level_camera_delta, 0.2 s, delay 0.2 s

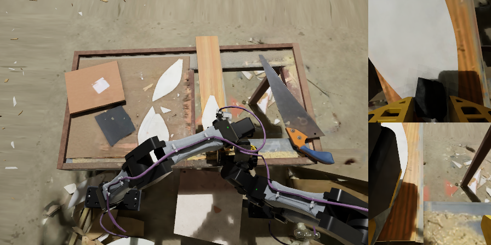R 198 861 172, -2 52 86, 100 -3 4, 93. L 129 862 215, 3 96 27, 98 2 -17, 28. Camera 898, 0 95 30, 100 0 0

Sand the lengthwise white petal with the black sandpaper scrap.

R501514499499500499500 L500510500499500499495
